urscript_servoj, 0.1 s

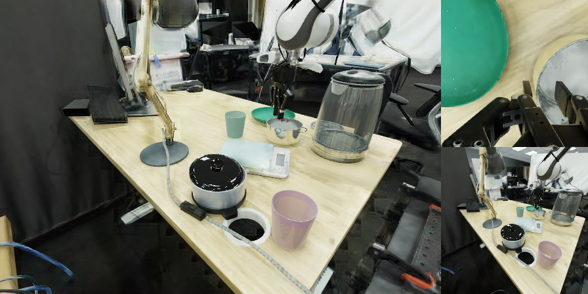R joints -19 26 11 -113 -6 137 -66, 606 -101 72, 0 0 -100, -87 49 0, 33. Camera 201 538 340, 66 -58 -48, -67 -74 -1
servoj([-0.3389, 0.4504, 0.1833, -1.9668, -0.0967, 2.3938, -1.1517])
rq_move(161)

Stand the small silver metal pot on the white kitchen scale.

servoj([-0.3366, 0.4799, 0.1792, -1.9702, -0.1091, 2.4301, -1.1439])
rq_move(162)
